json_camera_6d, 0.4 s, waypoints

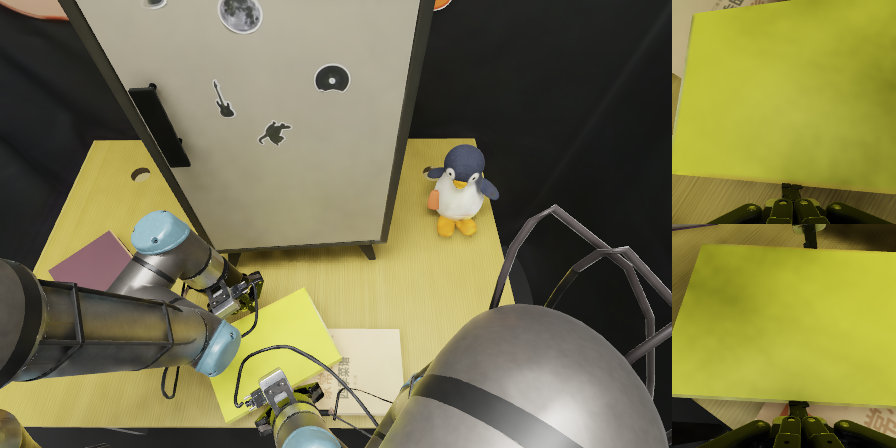R -97 334 760, -23 15 96, 85 -44 27, 0. L -179 179 848, 32 55 78, -83 56 -6, 0. Camera 902, -1 -53 -85
{"right": {"position": [-0.097, 0.334, 0.760], "rotation": [-0.466, -0.885, 0.025, 0.855, -0.443, 0.272], "gripper": 0.000}, "left": {"position": [-0.179, 0.179, 0.848], "rotation": [0.465, 0.624, -0.629, -0.827, 0.560, -0.056], "gripper": 0.000}}

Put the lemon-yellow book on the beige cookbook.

{"right": {"position": [-0.078, 0.335, 0.753], "rotation": [-0.405, -0.914, 0.029, 0.891, -0.387, 0.237], "gripper": 0.000}, "left": {"position": [-0.145, 0.185, 0.845], "rotation": [0.402, 0.645, -0.650, -0.860, 0.510, -0.027], "gripper": 0.000}}
